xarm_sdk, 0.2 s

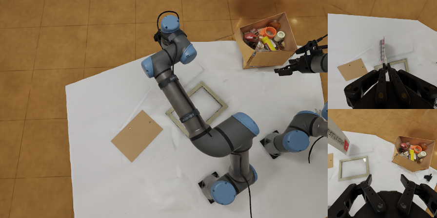R 371 -313 424, 47 -1 -88, 0 -100 1, 88. L 727 124 336, 0 0 -100, -8 -100 0, 9. Camera 294 414 1265, 23 -13 -96, -53 -85 -1
right.set_servo_cartesian([371.4, -313.2, 423.7, 179.4, -28.3, 0.5])
right.set_gripper_position(850)
left.set_servo_cartesian([726.8, 123.8, 336.2, 180.0, -0.2, -4.5])
left.set_gripper_position(86)

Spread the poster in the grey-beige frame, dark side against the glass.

left.set_servo_cartesian([694.2, 65.6, 356.5, 180.0, -0.3, -2.3])
left.set_gripper_position(0)
